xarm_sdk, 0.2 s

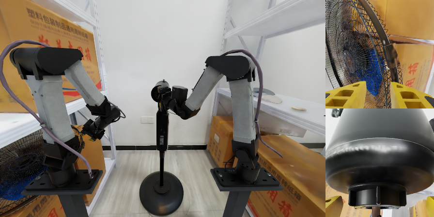R 390 -15 964, 90 44 8, 14 -10 -98, 83. L 247 376 781, 26 72 -64, 12 -68 -72, 24. Camera -308 -4 1127, 95 -3 -32, -3 -100 2
right.set_servo_cartesian([389.6, -14.9, 963.9, -85.4, -8.8, -64.8])
right.set_gripper_position(752)
left.set_servo_cartesian([246.9, 375.5, 780.6, -131.5, -15.0, -6.6])
left.set_gripper_position(217)

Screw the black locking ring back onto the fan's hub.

right.set_servo_cartesian([351.9, -10.7, 964.0, -88.3, -14.2, -64.6])
right.set_gripper_position(756)
left.set_servo_cartesian([246.8, 375.6, 780.3, -131.4, -14.9, -6.5])
left.set_gripper_position(213)
